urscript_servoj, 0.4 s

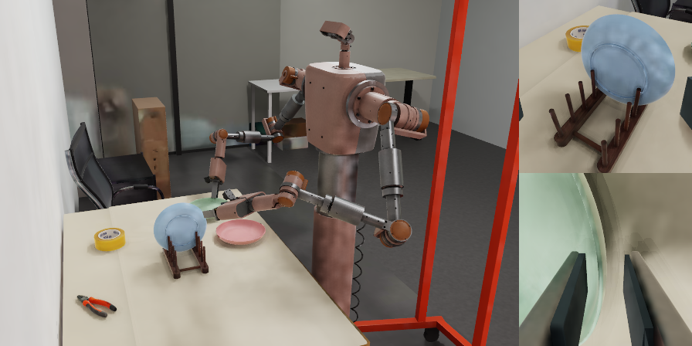R joints 107 -53 -102 -90 65 78 39, 420 -354 36, 28 48 -83, -42 -72 -56, 17. L joints -105 -56 114 -111 -72 45 35, 573 251 247, 50 -78 -36, -84 -54 -1, 78. Camera 941 1677 908, -32 -88 -34, -94 34 0
servoj([1.8661, -0.9196, -1.7759, -1.5706, 1.1398, 1.3568, 0.6833]) # right
rq_move(198) # right
servoj([-1.8249, -0.9712, 1.9976, -1.9328, -1.2553, 0.7836, 0.6068]) # left
rq_move(0) # left

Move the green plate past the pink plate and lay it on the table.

servoj([1.8692, -0.9505, -1.8009, -1.5313, 1.1156, 1.3200, 0.6573]) # right
rq_move(199) # right
servoj([-1.8285, -0.9707, 1.9995, -1.9393, -1.2501, 0.7873, 0.5931]) # left
